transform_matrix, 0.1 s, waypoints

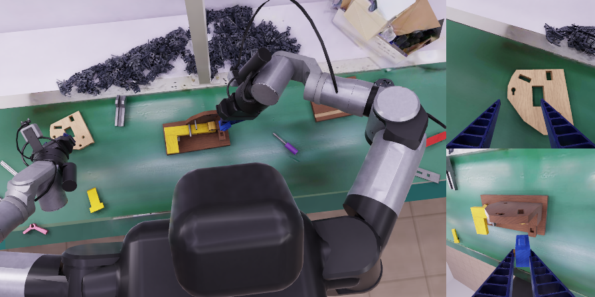R 360 -52 146, -2 42 -91, 4 -91 -42, 23. L 391 488 61, 65 27 -71, 39 -92 0, 62. Camera 82 -11 1159, 20 -2 -98, -11 -99 0
right matrix: 0.999 0.038 -0.017 0.360 0.041 -0.907 0.419 -0.052 0.000 -0.419 -0.908 0.146; gripper: 0.023
left matrix: 0.652 0.385 0.653 0.391 0.274 -0.923 0.271 0.488 0.707 0.002 -0.708 0.061; gripper: 0.062

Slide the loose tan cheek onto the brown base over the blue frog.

right matrix: 0.999 0.041 -0.015 0.359 0.044 -0.902 0.429 -0.050 0.004 -0.429 -0.903 0.147; gripper: 0.000
left matrix: 0.655 0.384 0.650 0.397 0.274 -0.923 0.270 0.493 0.704 0.001 -0.710 0.041; gripper: 0.063
